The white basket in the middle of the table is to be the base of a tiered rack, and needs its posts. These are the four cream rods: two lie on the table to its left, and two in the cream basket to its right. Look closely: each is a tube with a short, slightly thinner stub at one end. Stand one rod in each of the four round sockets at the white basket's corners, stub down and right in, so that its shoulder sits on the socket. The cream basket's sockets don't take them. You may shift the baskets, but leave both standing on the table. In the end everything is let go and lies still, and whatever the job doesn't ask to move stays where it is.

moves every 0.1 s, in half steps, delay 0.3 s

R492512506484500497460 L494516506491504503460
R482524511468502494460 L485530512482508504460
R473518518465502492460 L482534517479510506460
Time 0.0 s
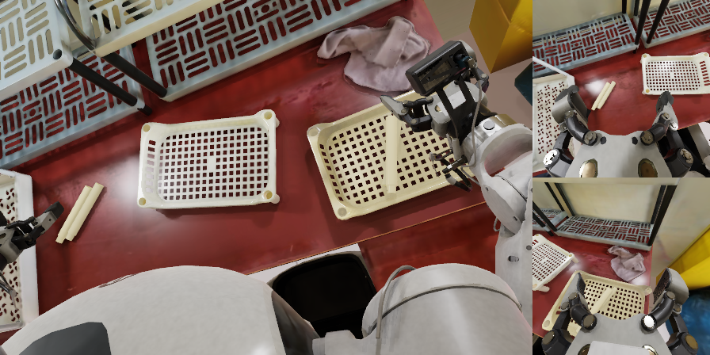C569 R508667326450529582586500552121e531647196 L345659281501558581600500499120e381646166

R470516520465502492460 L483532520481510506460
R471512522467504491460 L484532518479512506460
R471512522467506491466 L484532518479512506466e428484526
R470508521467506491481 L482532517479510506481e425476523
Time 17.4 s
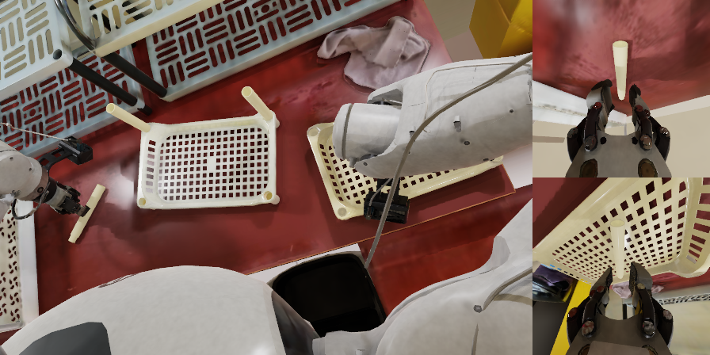C569 R497703304503598518402500519029e557594284 L329709285492598484588500452028e330615223

hold
hold
hold
hold
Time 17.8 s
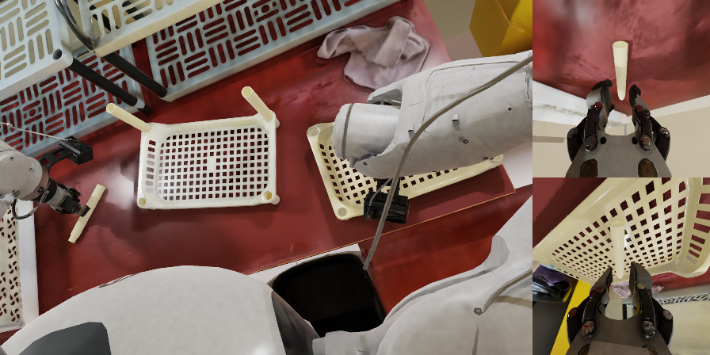C569 R497703305503598518402500519029e557593285 L329709285491598484588500452028e330614224

hold
R503512499 L500510500
R505524497 L503522499499500502500
R506536496 L503534497
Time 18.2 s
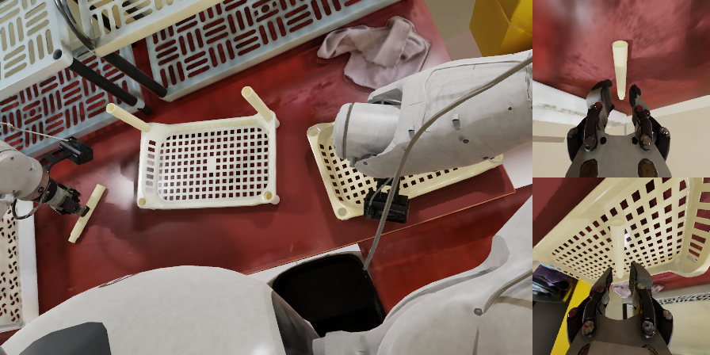C569 R497703305503598518402500519029e557593285 L329709285491598484588500452028e330614224

R504542495e465500528 L505540497
R503534497e463492530 L501532496
R506520502 L501522496e504498512
R501508503501500498472 L501512498498500499471e501494511
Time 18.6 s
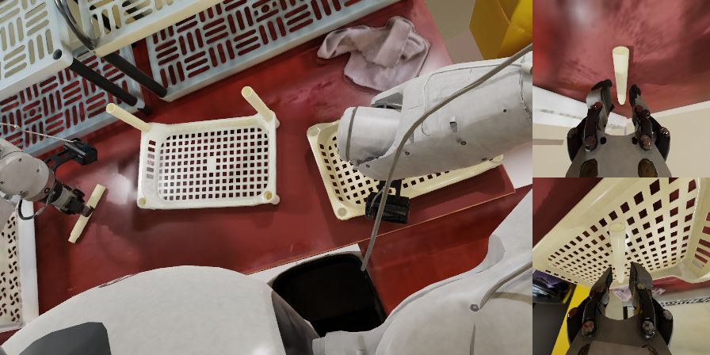C569 R497709304502598518402498520029e554594287 L329714285490598484588501452028e332616225

R501504498499500497472 L498502499498500499471
R501502498498500499483 L499500502500500500481
R501502498500500500483 L500500500500500500481
R501502498500500500483 L500500500500500500481
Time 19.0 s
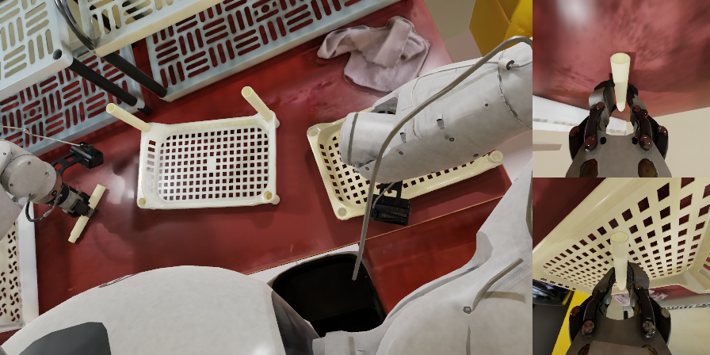C569 R498711305503598519402500519019e551593289 L329717284491598483588500452019e333616227

R501458498 L502470501
R501414498 L502440501
R482406502494510513490e535438470 L502440507515500494490
R472422501487518525490e534446467 L506456508528500491490
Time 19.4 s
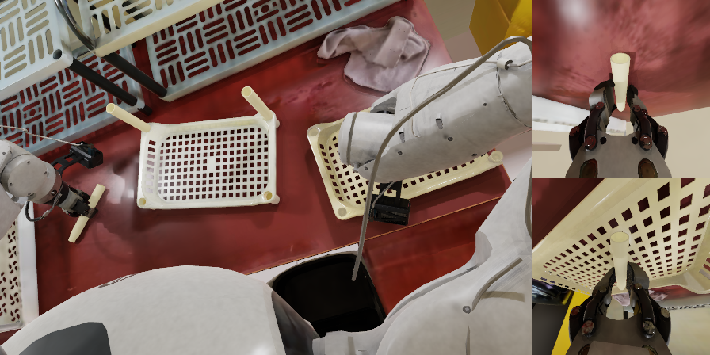C569 R498709304505598518402501519018e552591288 L330715284491598483588500452019e331615225

R465438503485520527490 L509470499530500487490
R456448498483520526490 L516474497528502486490
R449458495481520525490 L520478498528500486490
R447466495479518525490e497480501 L523480499528500484490
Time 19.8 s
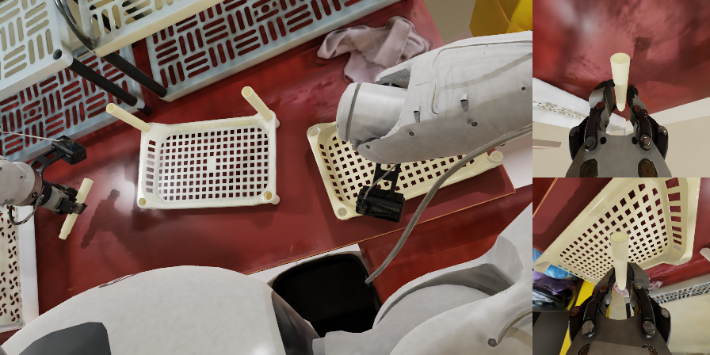C569 R494694303493599508405491530018e558583283 L331705286497600499588502453019e326609216

R447472495477518524490e491480508 L523484501528500484490
R451476494477516524490 L522484503526498486490
R450478492477516524490 L524486504526498486490
R449482487475516523490 L525486508528498484490
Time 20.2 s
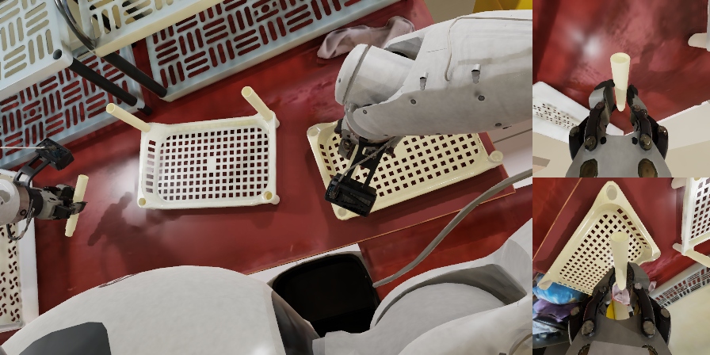C569 R484687300477597495412481543018e560581281 L335701287507598518588502453019e322604206

R448484485475514523490 L525488508528500484490
R448484485475514523490 L525490508526500486490
R449484483473514523490 L524490510526498486490
R449486483473514523490 L525488513528498486490
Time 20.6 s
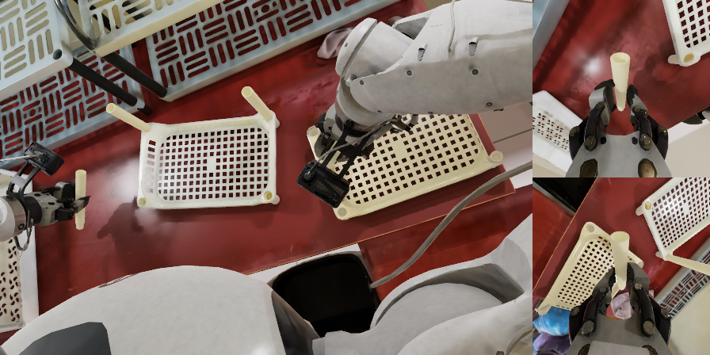C569 R471682297456588481423475559018e559582282 L340697290519589541589502454019e321599198

R451486483473514523490 L527488509526498486490
R451486482473514523490 L528488510526498486490
R451488482473516523490 L531486508528498486490
R451490482473516523490 L534484507528500486490
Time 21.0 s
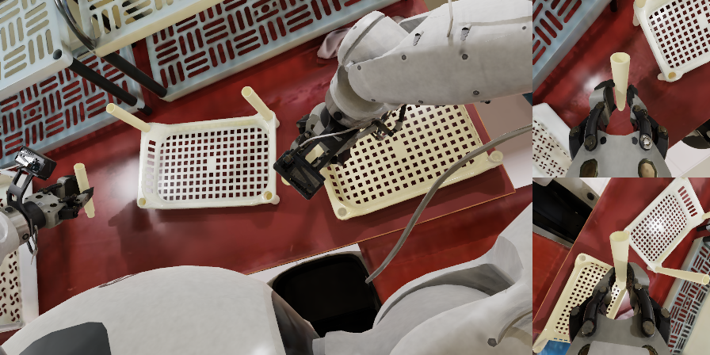C569 R462678294441576472433475570018e557584284 L345694294526578557590502456019e321598194

R453492482473514523490 L535480501527500488490
R456492481473514523490 L538476500527498488490
R458494482473516523490 L547470491527500488490
R460498482473516523490 L551466486529500489490
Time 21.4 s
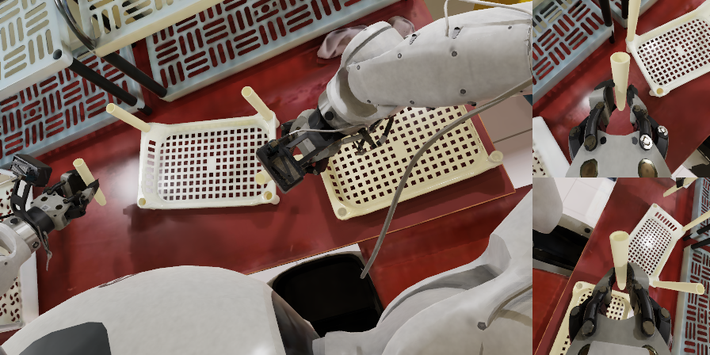C569 R450675290424556466448479583018e554589287 L352689297533558574591503458019e321598192

R468504483475514519490 L552468477525500489490
R477508486480510514490e491540501 L549474474518500489490
R482508490485508512490e494534498 L539478477515500492490
R487506494489506507490 L527486484510502495490
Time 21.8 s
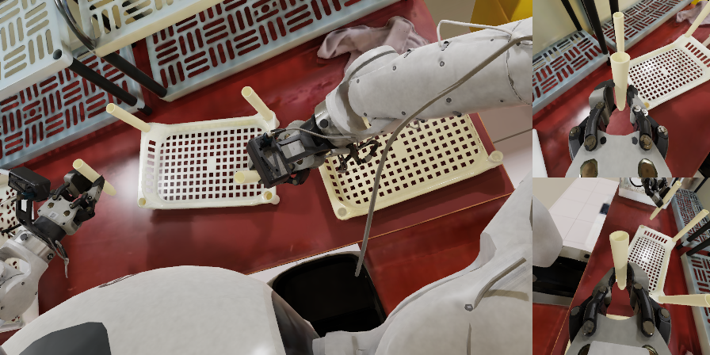C569 R442673288413536467461488591018e552595288 L362681296537538585591504459019e321599190

R491508495490506505490 L522498484506502494490
R492508497491506508490 L520504486506500494490
R495512496491506508490 L520510486506498494490
R495510496492504506490 L517508487506500494490e507520492
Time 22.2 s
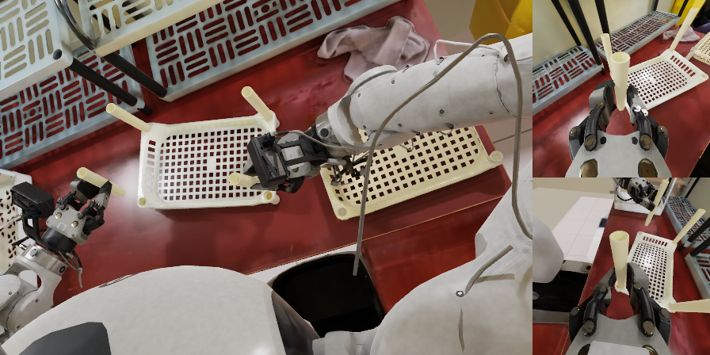C569 R439675286409527469466494594018e550601289 L367677293539528588591504459019e322600189

R495508496494504504490 L515506488504500495490
R496506499495504503490 L509504492503498497490
R497506497495502503490 L511504493503500497490
R497506497494502504490 L511504493504500495490
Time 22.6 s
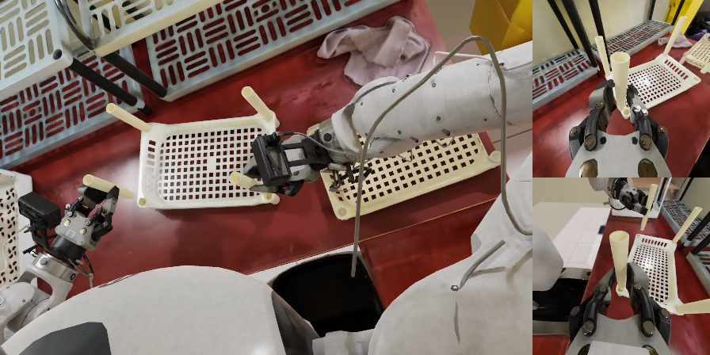C569 R438676286407522472470497595018e549604289 L371678290539523589591502459019e322602189

R497506497494502504490 L509504492
R496504499 L506504494
L503502497
L503502497
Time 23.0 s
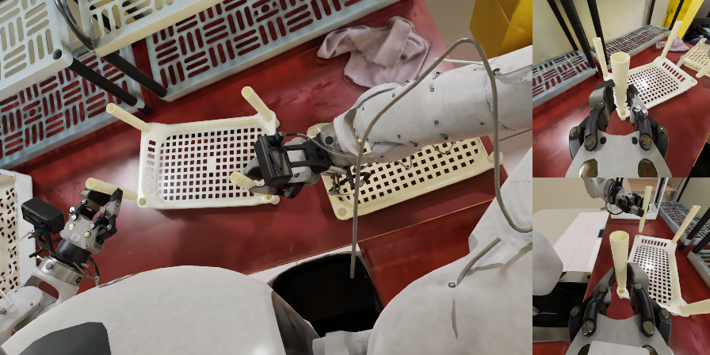C569 R438678286406519472472501596018e548605289 L373679289539520590592500460019e323604188

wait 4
R503508499 L499506497
R505512497501500498490 L499510497
R507516498 L497512495499500497490
R505514497 L497510495
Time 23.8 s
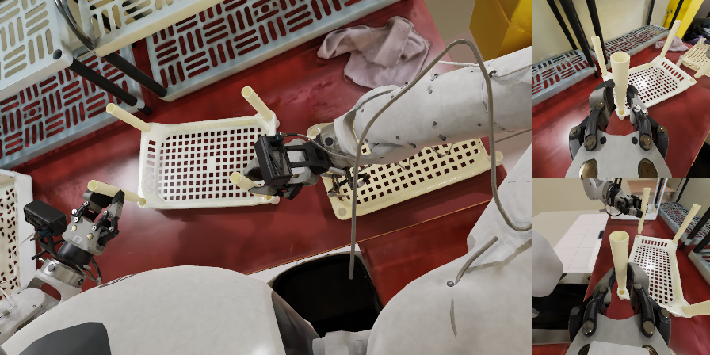C569 R438678286406518473472501596018e548606289 L373679289539520590592500460019e323605188

R503514497 L497512497
R501512496 L498512499
R503514499 L500514500
R503510499 L500510500
